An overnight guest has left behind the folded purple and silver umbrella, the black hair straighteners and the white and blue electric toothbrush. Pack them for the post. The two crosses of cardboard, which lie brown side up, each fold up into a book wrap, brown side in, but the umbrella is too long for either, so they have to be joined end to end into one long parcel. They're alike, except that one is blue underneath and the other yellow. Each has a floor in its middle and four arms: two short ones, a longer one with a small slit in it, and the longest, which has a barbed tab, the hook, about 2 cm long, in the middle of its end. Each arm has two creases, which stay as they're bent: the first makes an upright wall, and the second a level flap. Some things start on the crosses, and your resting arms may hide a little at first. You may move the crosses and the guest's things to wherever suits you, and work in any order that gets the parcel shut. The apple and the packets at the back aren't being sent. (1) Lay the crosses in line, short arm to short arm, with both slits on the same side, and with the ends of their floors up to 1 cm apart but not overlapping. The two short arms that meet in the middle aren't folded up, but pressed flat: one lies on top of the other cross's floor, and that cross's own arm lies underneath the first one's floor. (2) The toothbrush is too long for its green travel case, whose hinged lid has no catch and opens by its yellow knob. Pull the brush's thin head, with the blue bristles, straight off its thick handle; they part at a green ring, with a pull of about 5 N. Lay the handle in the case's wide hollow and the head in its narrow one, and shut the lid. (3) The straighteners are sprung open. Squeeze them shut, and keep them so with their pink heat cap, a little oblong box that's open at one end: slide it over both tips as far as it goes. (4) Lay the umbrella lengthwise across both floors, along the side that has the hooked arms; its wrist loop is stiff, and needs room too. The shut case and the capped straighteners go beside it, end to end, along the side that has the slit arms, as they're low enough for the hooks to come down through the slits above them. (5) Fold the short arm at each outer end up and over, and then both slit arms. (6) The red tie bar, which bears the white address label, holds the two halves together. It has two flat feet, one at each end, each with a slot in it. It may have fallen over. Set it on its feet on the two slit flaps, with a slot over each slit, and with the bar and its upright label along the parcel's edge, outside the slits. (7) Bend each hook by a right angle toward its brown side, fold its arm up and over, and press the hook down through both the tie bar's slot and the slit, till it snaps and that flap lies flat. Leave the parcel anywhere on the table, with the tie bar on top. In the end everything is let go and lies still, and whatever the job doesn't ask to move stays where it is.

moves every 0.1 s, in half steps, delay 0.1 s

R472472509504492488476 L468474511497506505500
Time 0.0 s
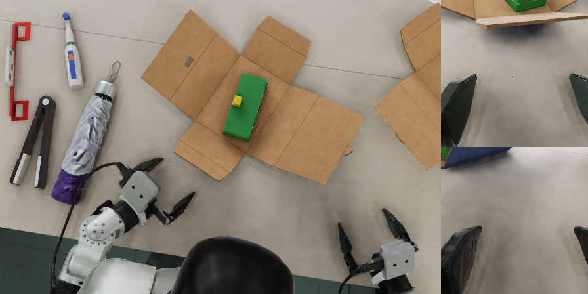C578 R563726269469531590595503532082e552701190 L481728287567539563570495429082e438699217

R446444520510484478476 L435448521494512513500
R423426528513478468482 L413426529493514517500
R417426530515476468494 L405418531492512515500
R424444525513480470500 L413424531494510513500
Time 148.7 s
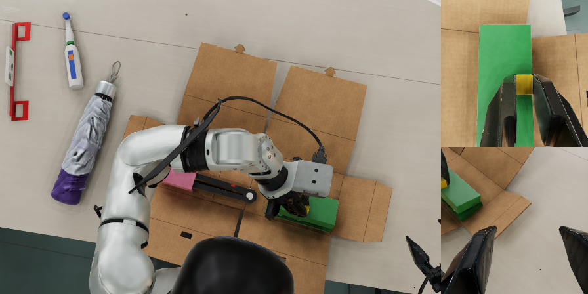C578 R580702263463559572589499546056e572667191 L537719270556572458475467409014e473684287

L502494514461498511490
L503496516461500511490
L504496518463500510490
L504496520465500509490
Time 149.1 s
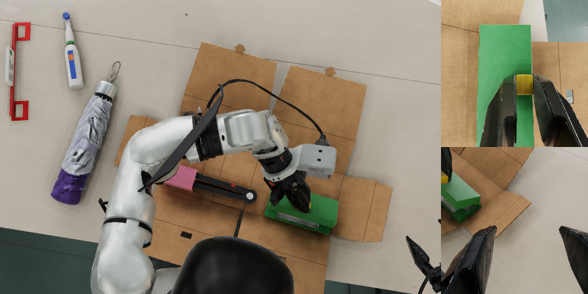C578 R580702263463559572589499546056e572667191 L538717272551562441478443421014e477681287

L503500516479498507490
L501502510492498503490
L500504506
L500504506
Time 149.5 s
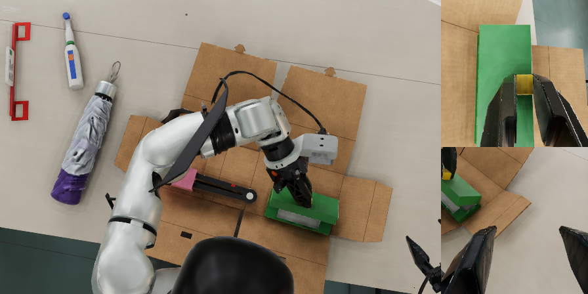C578 R580702263463559572589499546056e572667191 L538716273549555433481432430014e481680287

L500504506504500501521
L500504506504500501521
L502502506504500499516
L505496503
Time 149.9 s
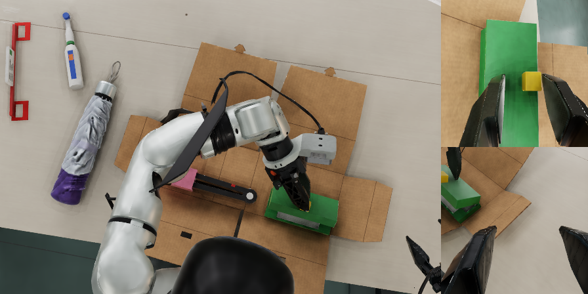C578 R580702263463559572589499546056e572667191 L538717274548557433482432429033e481680287

L505494503
L504496501
L503496501
L506484511
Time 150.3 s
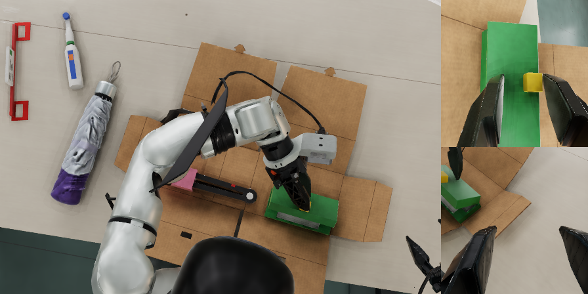C578 R580702263463559572589499546056e572667191 L538717274549557434481433428034e481679287

L508472523
L505474522506500498500
L501486515510500499500
L497496503523500494500
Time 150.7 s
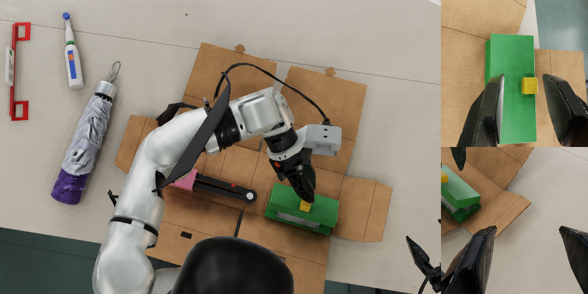C578 R580702263463559572589499546056e572667191 L539713277550558435480435427034e482677287

L499498498537500490500
L499498490542500486507
L499498485542502486507
L498498486544502486507
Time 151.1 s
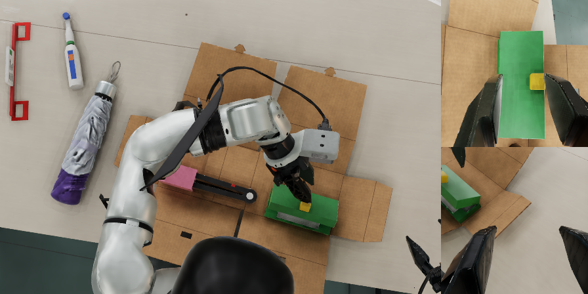C578 R580702263463559572589499546056e572667191 L538714277553568449478453414038e477677288

L498498488544502487500
L498498488544502487505
L499498490544502487500
L497500492544500487500
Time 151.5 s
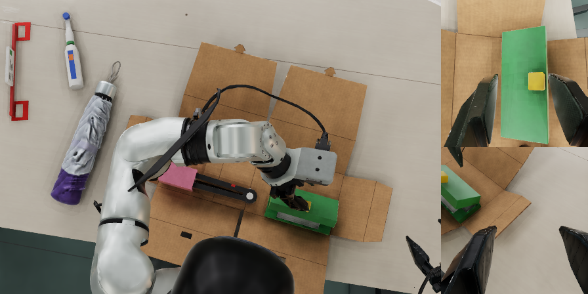C578 R580702263463559572589499546056e572667191 L538715276558575468475479405045e473680288

L497500492546500487500
L496500493544500487505
L495500491544500486505
L495500491544500487506
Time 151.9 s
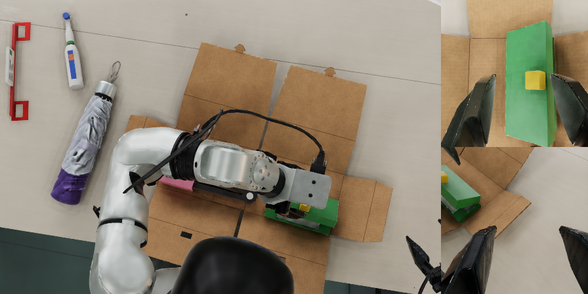C578 R580702263463559572589499546056e572667191 L538715275564576489475507404049e471684287

L495500491546500487500
L496500493546500487505
L494502494546500487500e508516491
L496504493547500489505e512514492
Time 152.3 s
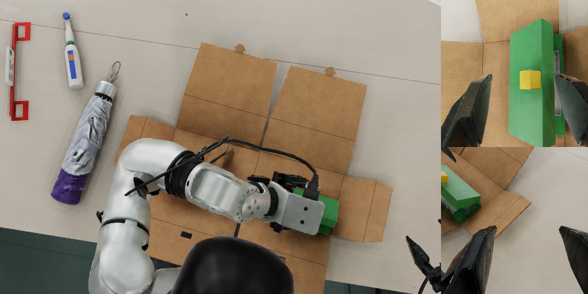C578 R580702263463559572589499546056e572667191 L537715274570571510477535409056e473689285

L493508485544502492500
L494506489528502495500
L494506494513502500500
L496506499
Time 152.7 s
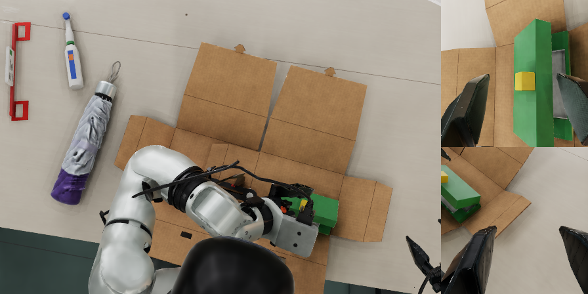C578 R580702263463559572589499546056e572667191 L537715273574563524479555419059e475692283

L497506497
L497506497
L497504497
L497504497
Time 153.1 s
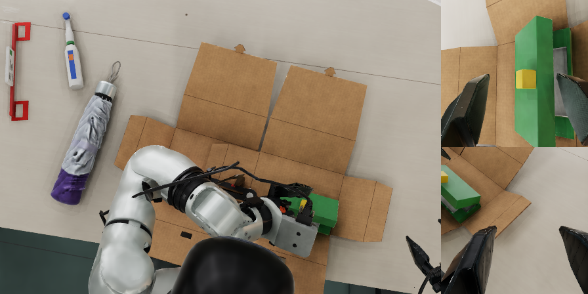C578 R580702263463559572589499546056e572667191 L537716273574563525479556420059e475692283

L499502496
hold
hold
hold
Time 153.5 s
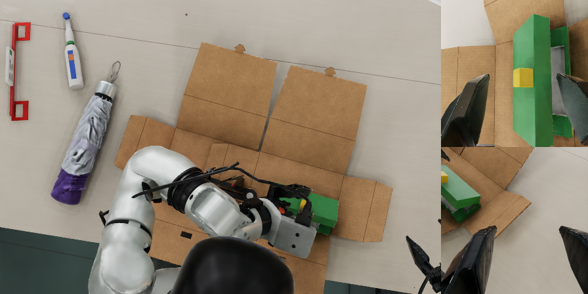C578 R580702263463559572589499546056e572667191 L536716272573563525479556420059e475692283

hold
L502512506
L503524509502502499500
L506516517e477466518
L508500516e487462519
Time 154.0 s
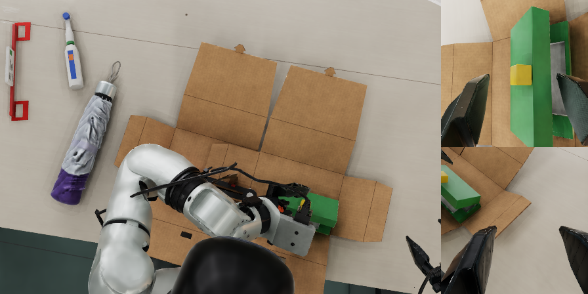C578 R580702263463559572589499546056e572667191 L536718274573564525478556420059e473690284

L510488524486502502500
L511482532473502507500
L514482544465500508500
L519484544460500507500
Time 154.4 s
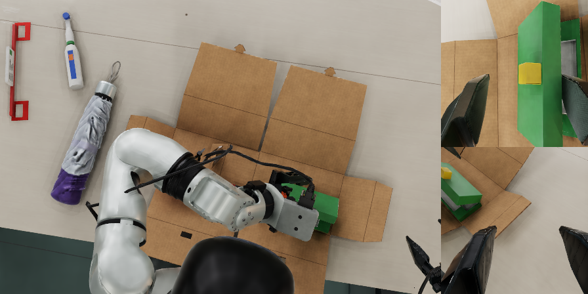C578 R580702263463559572589499546056e572667191 L537717278571568518475548416060e470682288

L519494544458500507500
L518498549459500509500
L516508549463498508500
L515512552467498509500
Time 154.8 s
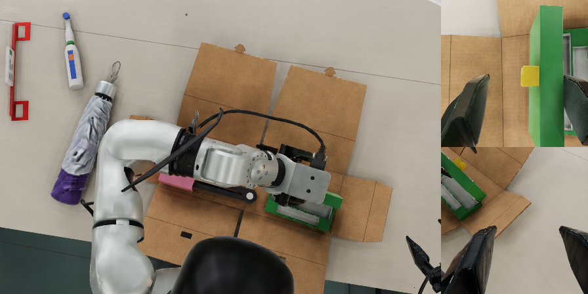C578 R580702263463559572589499546056e572667191 L540717284566575499473523407060e469676289

L511506534480498504500
L506498523492498501500
L499476504501500497500
L500458494
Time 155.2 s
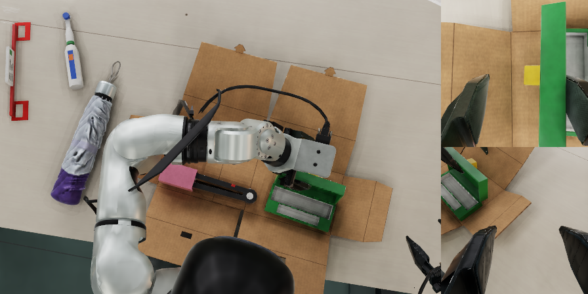C578 R580702263463559572589499546056e572667191 L541719289564576490473510404060e471675289

L498446488
L499442484
L499460492
L501476497
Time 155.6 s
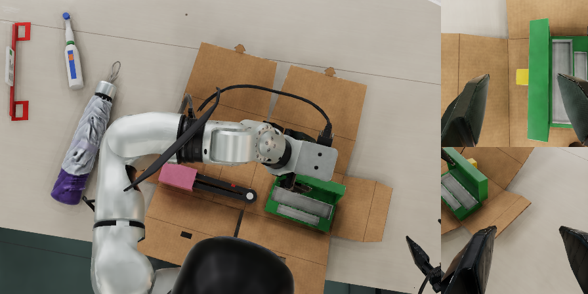C578 R580702263463559572589499546056e572667191 L540713287564576490472511405060e470672289

L503486503
L504488505
L504488505
L503490503
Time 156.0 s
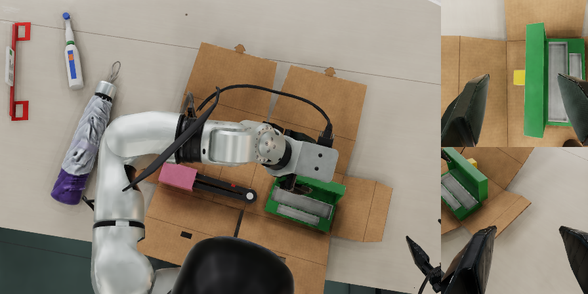C578 R580702263463559572589499546056e572667191 L540711286564576491473511404060e470671290

L501494504
L501498502
hold
hold
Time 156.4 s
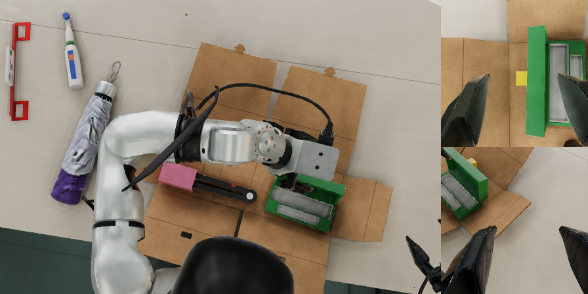C578 R580702263463559572589499546056e572667191 L540710287565576491473512404060e470671290

hold
L501514496508504497500
L501528489513510496500
L501536496512510498500
L502536506508506499500
L502528514503502501500
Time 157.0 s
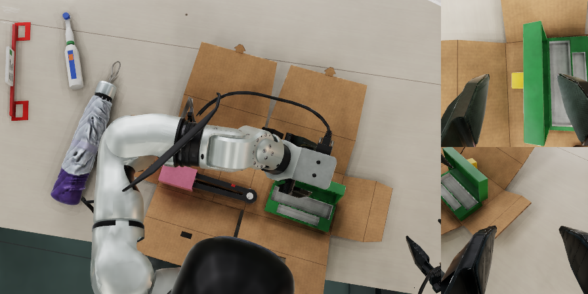C578 R580702263463559572589499546056e572667191 L541714286566575492470517406060e469673289

L502522512498500501500
L506518523491500503500
L510518530485502507500
L506514525489500506500
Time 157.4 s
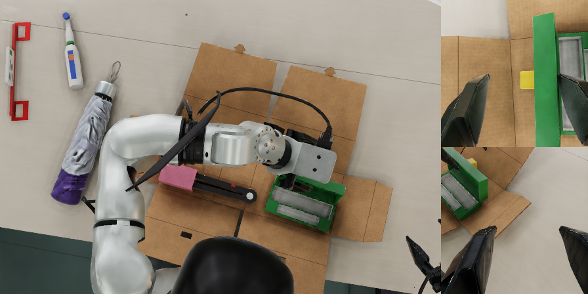C578 R580702263463559572589499546056e572667191 L542717289565575490469514406060e470675289

L501508516
L495488497
L494472489503502501500
L492458482
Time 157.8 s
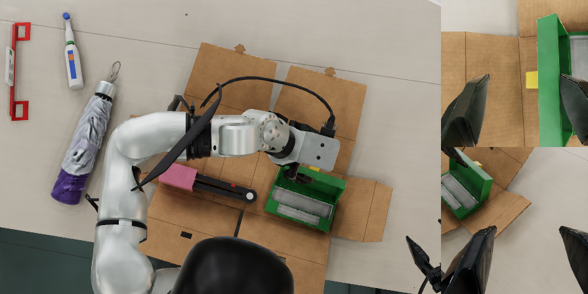C578 R580702263463559572589499546056e572667191 L542717291564576488469511405060e472674289

L492454477502500499500
L495470485
L497486491
hold
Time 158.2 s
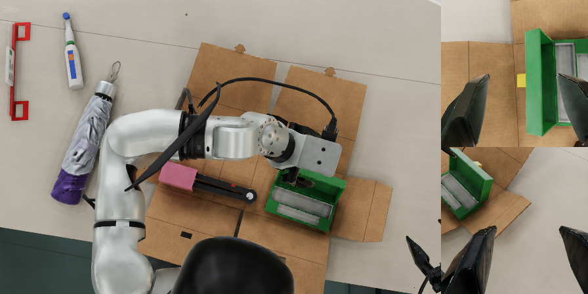C578 R580702263463559572589499546056e572667191 L541710289564576489469513406060e471670290

hold
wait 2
L501498502e498502501
L501494510499494496500e496504499
L502488525499486490500e489510499
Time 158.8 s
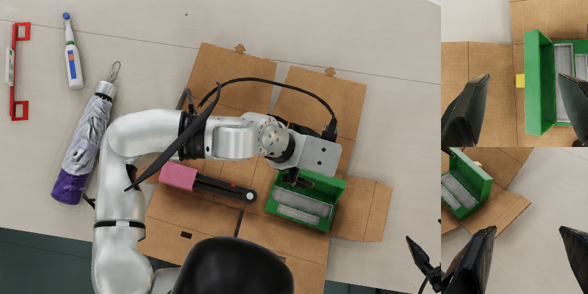C578 R580702263463559572589499546056e572667191 L542710288565576489470512406060e471671290

L501482542498476486500e485516499
L498476558496466482500e480520498
L492470572495458478500e478522497
L480468587494450477500e471526495
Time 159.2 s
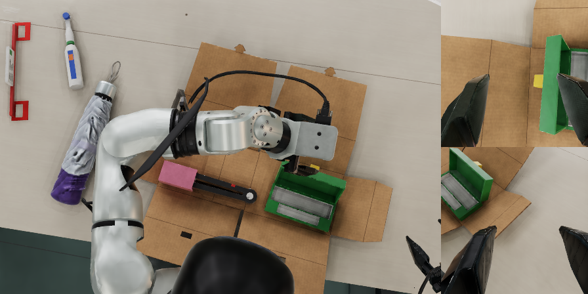C578 R580702263463559572589499546056e572667191 L542707296572570498485513402060e468673289

L468466599492442477500e468528494
L450468609492436477500e467530490
L427474617491432480500e462530487
L405480620492428482500e457530485
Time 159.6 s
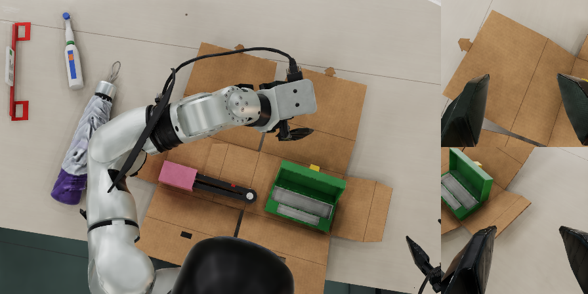C578 R580702263463559572589499546056e572667191 L535702313576561522521508403060e462678288

L383486617491424484500e456528483
L361494609491422486500e455528479
L343502598491422490500e454526475
L328508584489422493500e455522473
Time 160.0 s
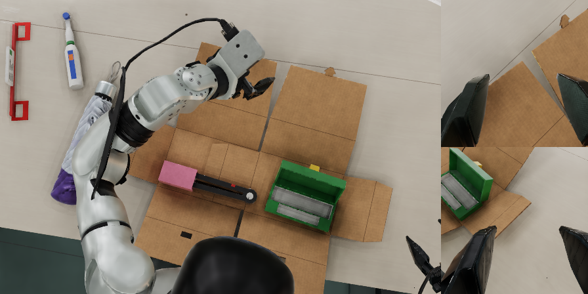C578 R580702263463559572589499546056e572667191 L514702333564557551563500422060e455683285

L317512565488424496500e455518473
L313518545487426500500e456516470
L313516526488430502500e458512470
L317518508489434504500e460510469
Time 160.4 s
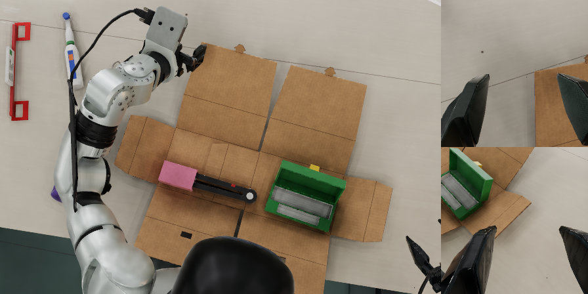C578 R580702263463559572589499546056e572667191 L483705344536561571591494459060e447687280

L325516493489438506500e462508468
L338512482489444506500e465504470
L355508474490452508500e470500472
L372508469490458508500e472500473
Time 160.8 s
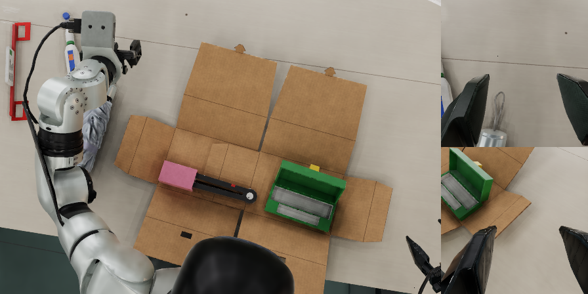C578 R580702263463559572589499546056e572667191 L453708343507567574600495496060e441689274

L392506466492464507500e477500476
L413504468494472506500e480500479
L436502473496480506500e484498484
L458500482496488506500e490498489
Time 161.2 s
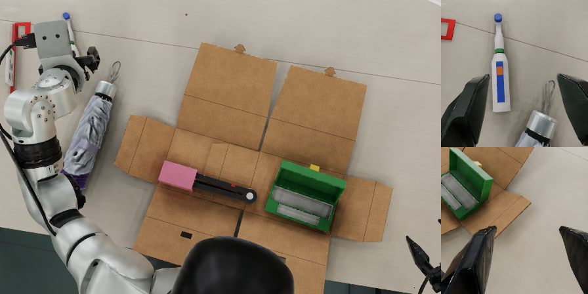C578 R580702263463559572589499546056e572667191 L435709338490570571599497517060e437689271

L480500490497496505500e494498496
L492502494497500505500
L494502496498500507500
L499504496497502505500
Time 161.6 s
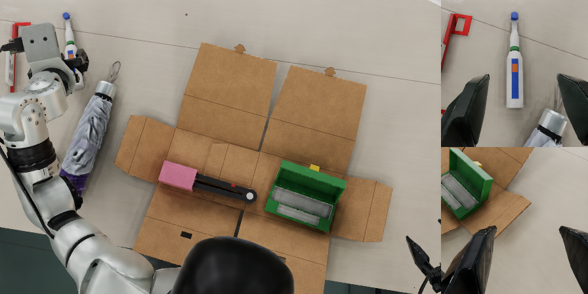C578 R580702263463559572589499546056e572667191 L432709337487570570598497521060e436689270

L499504496497502505500
L497502497497502505500
L497504497497502505500
L499504498
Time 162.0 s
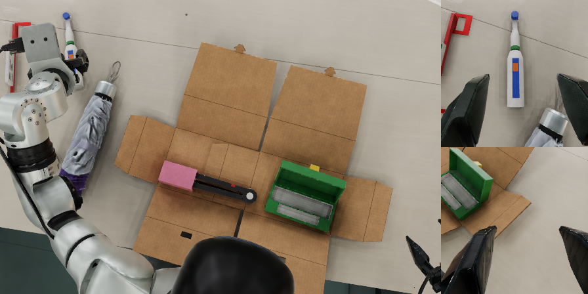C578 R580702263463559572589499546056e572667191 L432709336486571570598499521060e436689270

hold
hold
hold
hold
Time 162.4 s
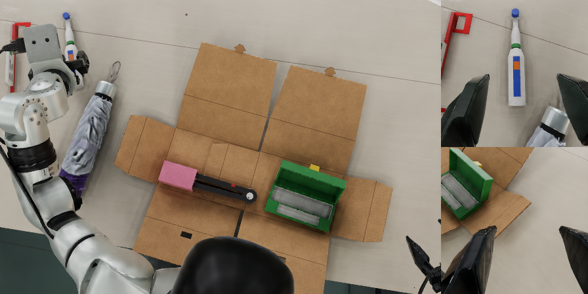C578 R580702263463559572589499546056e572667191 L432709336486571569598500520060e436689270

L498514501500498500488
L498528501500500500488
L501534502502500499493
L503530503
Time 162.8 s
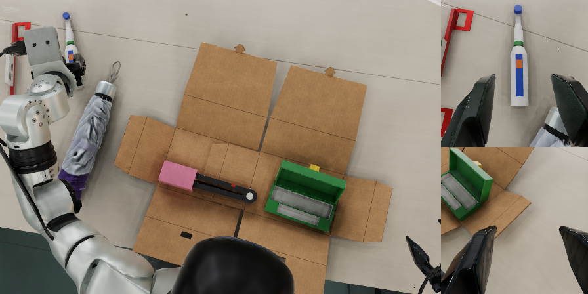C578 R580702263463559572589499546056e572667191 L431712336485571569598501521049e436690269

L505522503
L503518503e492500490
L503518501e492498490
L504518501
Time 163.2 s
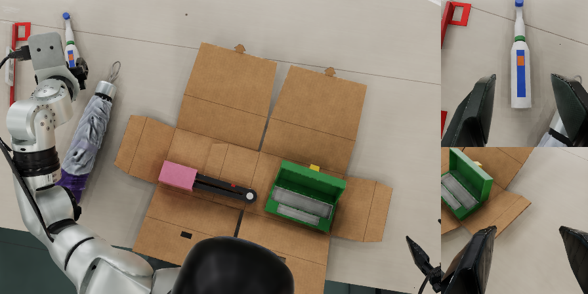C578 R580702263463559572589499546056e572667191 L431716336485571569598501520048e435691267

L504518501
L504516501
L503512501
L500506500
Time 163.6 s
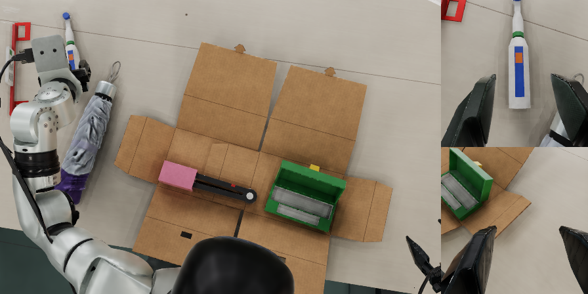C578 R580702263463559572589499546056e572667191 L431718336485570569598500520048e434691266

hold
hold
hold
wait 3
L497516509
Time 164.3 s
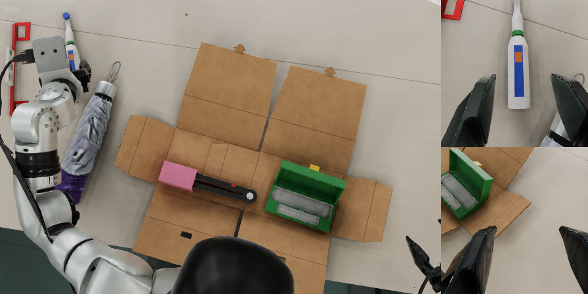C578 R580702263463559572589499546056e572667191 L431719336486571569598500520048e434692266

L495530516
L494538519
L495532516
L496522514
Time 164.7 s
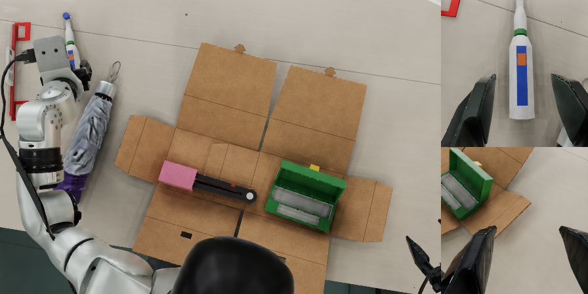C578 R580702263463559572589499546056e572667191 L430724338486571569598499521048e435692266

L497518511
L499516511
L501516508
L501514508
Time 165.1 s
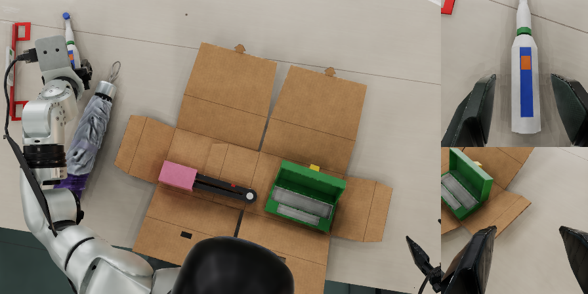C578 R580702263463559572589499546056e572667191 L430727340485571569598499521048e436692267

L501514508
L501512508
L500508506
L501502504
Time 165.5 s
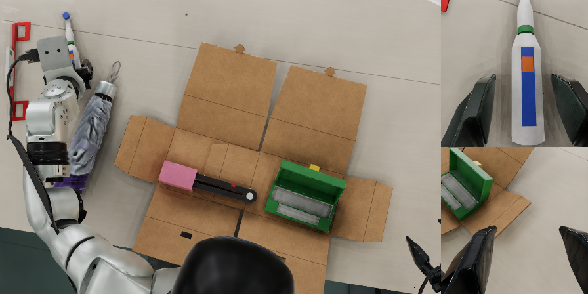C578 R580702263463559572589499546056e572667191 L429730341485571569598499521048e437692268

L503500503501500502460
L503498503501500502460
L504496505501502502466
L504496505501502502477
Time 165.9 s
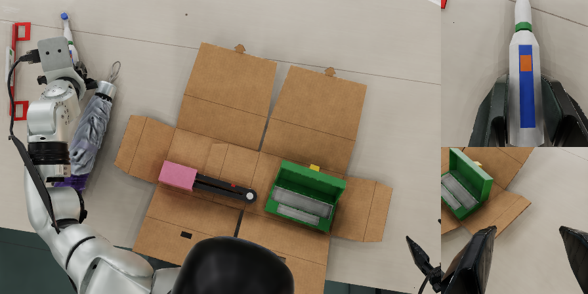C578 R580702263463559572589499546056e572667191 L429730341485571569598500521024e437693268

L501496504501502502477
L498496501501500502477
hold
hold
hold
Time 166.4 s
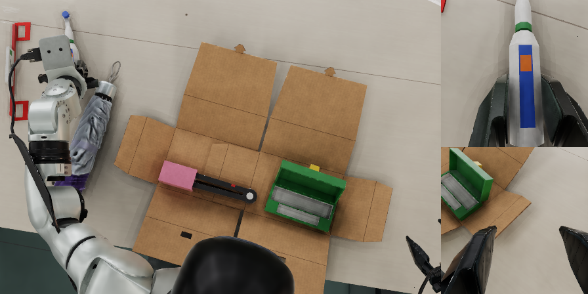C578 R580702263463559572589499546056e572667191 L430730341485571569598500521024e437692268

hold
L502470499
L505442496499502498490
L520424489501512497490
L532424481501518496490
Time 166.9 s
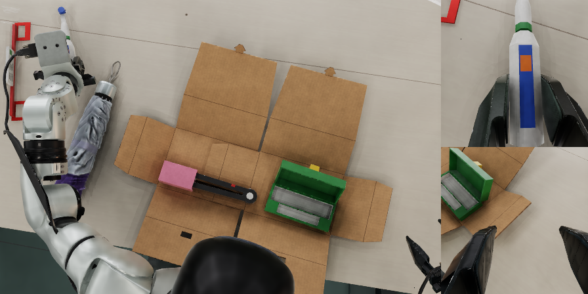C578 R580702263463559572589499546056e572667191 L429724341485571569598502520024e436690269

L535436478499520498490
L543442471499526498490
L551448464497532499490
L545460470499528496490
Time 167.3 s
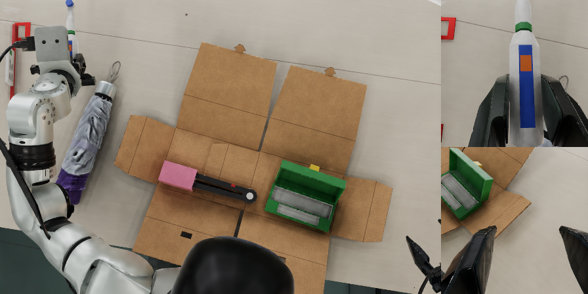C578 R580702263463559572589499546056e572667191 L435712337494570571600502507024e433687267

L552478466499532496490
L560494459499536496490e474484466
L572496451499544498490e470480461
L578492455503548495490
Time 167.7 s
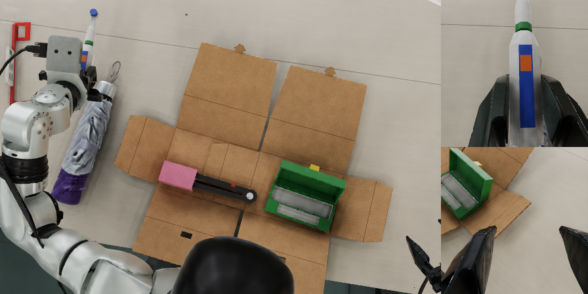C578 R580702263463559572589499546056e572667191 L443709330506572569599503488024e430685264

L584496455501550491490
L574492457503546495490
L570490456504544499490
L569494454504544499490
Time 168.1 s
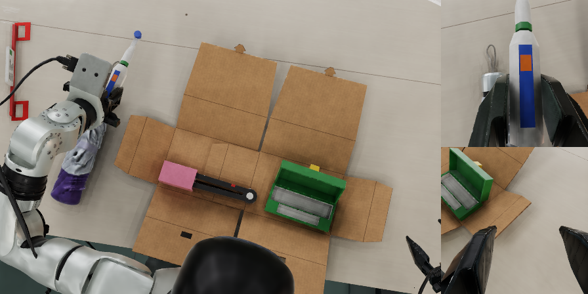C578 R580702263463559572589499546056e572667191 L456709322528572564591501459024e427682259

L567494453501544497490e491484484
L565496453501544497490e492482488
L565494455501544497490
L569498454501544496490
